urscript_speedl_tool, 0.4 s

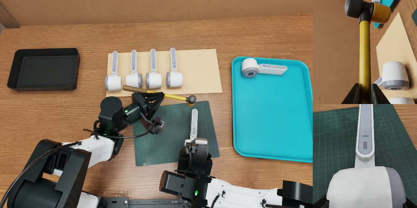R 109 762 121, 8 62 78, 99 0 -10, 51. L -2 661 273, 80 19 57, -5 97 -25, 13. Camera 801, -2 94 35, 100 2 0

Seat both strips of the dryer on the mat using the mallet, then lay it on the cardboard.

speedl(in_tool([0.030, -0.016, -0.022, 0.12, 0.02, 0.15]), a=5) # right
rq_move(144) # right
speedl(in_tool([-0.073, -0.044, -0.104, 0.02, -0.32, -0.07]), a=5) # left
rq_move(255) # left
